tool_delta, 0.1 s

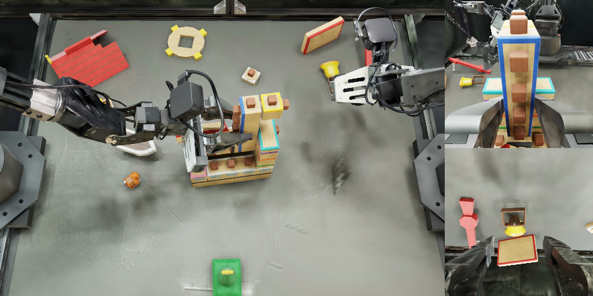R 256 751 448, -14 82 55, -98 -4 -19, 53. L 38 677 323, 96 25 13, 13 1 -99, 31. Camera 839, 0 92 38, 100 0 0

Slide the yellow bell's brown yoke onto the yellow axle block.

R504493510502500496501 L500500500500500500469
